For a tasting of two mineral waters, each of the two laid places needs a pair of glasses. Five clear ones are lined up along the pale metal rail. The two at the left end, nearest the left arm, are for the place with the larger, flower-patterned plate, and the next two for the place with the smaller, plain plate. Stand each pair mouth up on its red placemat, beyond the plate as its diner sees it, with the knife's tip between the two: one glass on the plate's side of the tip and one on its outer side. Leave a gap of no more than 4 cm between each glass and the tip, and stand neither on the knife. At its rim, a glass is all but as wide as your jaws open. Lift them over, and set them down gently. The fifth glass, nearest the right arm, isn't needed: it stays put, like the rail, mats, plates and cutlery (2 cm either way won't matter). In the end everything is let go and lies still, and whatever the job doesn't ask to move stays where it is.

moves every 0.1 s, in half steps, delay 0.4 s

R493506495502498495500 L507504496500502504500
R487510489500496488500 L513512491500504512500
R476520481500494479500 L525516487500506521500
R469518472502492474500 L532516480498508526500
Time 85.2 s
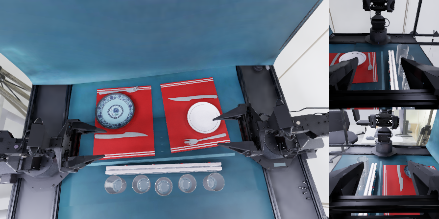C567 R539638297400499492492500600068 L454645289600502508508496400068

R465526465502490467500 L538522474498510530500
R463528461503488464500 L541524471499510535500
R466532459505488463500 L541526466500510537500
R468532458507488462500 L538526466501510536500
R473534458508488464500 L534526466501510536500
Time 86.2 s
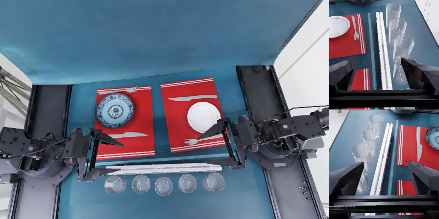C567 R528654285412545482480500598068 L465659280589545498498500400068

R495530457510488465500 L516524462505512534500
R496528459511488466500 L514524463505510534500
R498512471507492480500 L511510474502506520500
R500510475507494483500 L506508478502506517500
R498508476507494483500 L506506478502506517500
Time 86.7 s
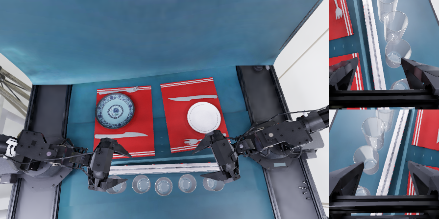C567 R526664277430568479471500596068 L469668274573568494490501400068

R500508475506494481500 L506506474502506517500
R498498480503496489500 L505498479501506511500
R499498485502496492500 L505496484502504508500
R499496485501498493500 L505494488501502506500
R499498485502496492500 L504496486501504506500
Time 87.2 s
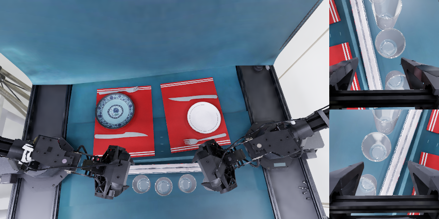C567 R526671271448583481465500594068 L471675268556582493484503401068

R499496485502496492500 L504494486501504506500
R498494488 L504490486
R497492486503498496500 L502490487500502504500
R499496485502498495500 L502492487500502504500
R499492489 L504490491
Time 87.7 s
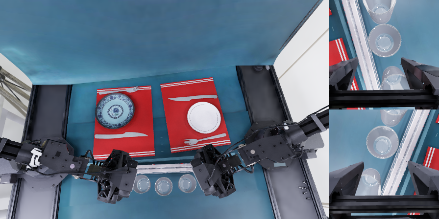C567 R527675268459590483462500593068 L471678266547588494481503402068

R496486493 L505486493
R494484497 L504482495
R493484495 L504482495
R494486497 L504482495
R495486496 L506482494
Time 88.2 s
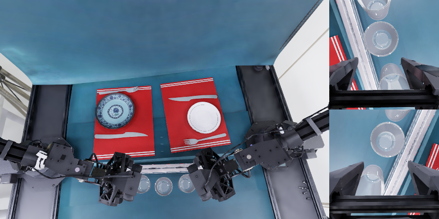C567 R528677266464592485460500592068 L470680264541591494479504402068

R494484497 L506482494
R494484497 L504482495
R495484496 L504480495
R495484496 L504482495
R494484494 L504482495
R495484496 L503482494
R494484497 L504482495
R494484497 L504480495
R494484494 L504480495
R493484495 L504480495
R495484496 L504480495
R494484497 L504480495
R495484496 L504482495
R493482495 L503488496
R495484496 L502492499
R495484496 L500494500
R495484496 L502494499
R494484497 L502494499
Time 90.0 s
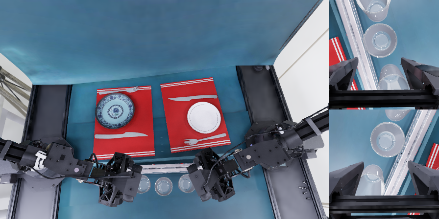C567 R528677266465592485460500592068 L471679264542591494478504402068

R494482497 L500496500
R487500498 L502514499
R481520499 L503532501
R475542496 L507556501
R476552497 L509568500
R483540502 L504554500
R485530501 L509544500
R482528501 L511540499
R487518500 L509530500
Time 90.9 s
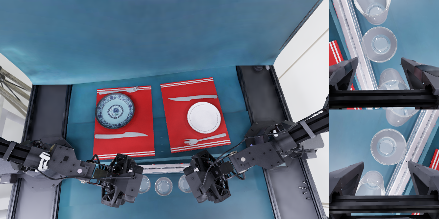C567 R525682264463592484460500592068 L473683263544590493478503402068

R486512499 L509526500
R483510498 L512522500
R480508497 L513520500
R483500498 L514512501
R483498498 L513510500
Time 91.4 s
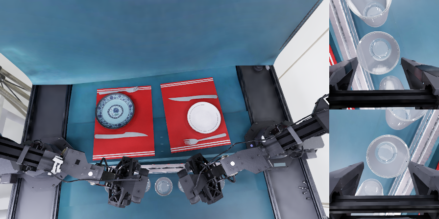C567 R522689263464592484460500592068 L475691262543590493478503402068

R480498497 L513510500
R479498495 L512512498
R480496497 L512512500
R486494499 L508506502
R488490500 L504504503
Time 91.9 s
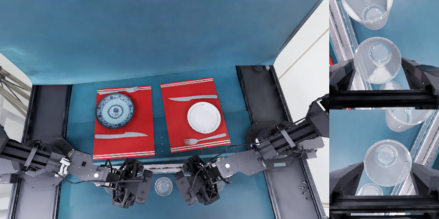C567 R520693262465592484460500592068 L478694261543590493478503403068

R491488500 L503500501
R491486500
R492486502 L504500503
R491488500 L502502504
R494490501
